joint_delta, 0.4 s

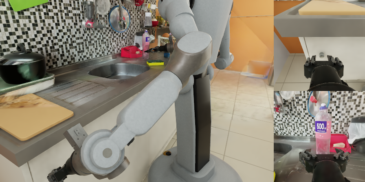R joints -71 71 35 104 13 -20 -30, 577 -207 69, 88 45 -18, 46 -89 1, 102. L joints 123 -60 -89 -47 -35 -10 58, -13 784 -154, 73 22 -64, 28 -96 0, 51. Camera -511 885 304, 69 -62 -37, -67 -74 0

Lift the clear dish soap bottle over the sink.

R506494489492511506512449 L491504505507503499495476
